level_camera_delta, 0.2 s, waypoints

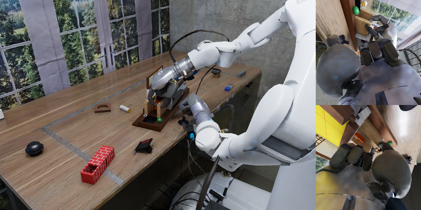R 5 475 867, -4 100 2, 91 5 -41, 12, tips -64 -149 226, -63 -170 226, -38 -144 129, -10 -143 128, 2 -156 117. L 99 495 822, -62 56 55, 4 -68 74, 71, tips -75 123 224, -74 208 224, -30 148 125, -9 148 127, 6 160 114. Camera 550, 0 48 88, 100 0 0

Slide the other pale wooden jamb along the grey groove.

R500500500500500500517t500500500i500500500m500500500 L500500500500500500503t500501500i500499500
